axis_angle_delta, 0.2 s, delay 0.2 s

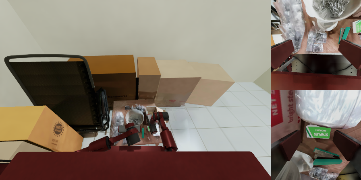R 478 -144 41, 12 2 -99, -97 -23 -12, 65. L 403 47 152, 27 6 -96, 1 -100 -6, 92. Base. Camera 93 0 949, 71 0 -70, 0 -100 0

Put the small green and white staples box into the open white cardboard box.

right position: -0.1 0.3 -0.4; rotation: 0.84 0.01 -0.54 0.1; gripper: 6.4
left position: 0.0 0.0 0.0; rotation: 0.23 -0.31 -0.92 0.1; gripper: 9.1
base: 0.0 0.0 0.0
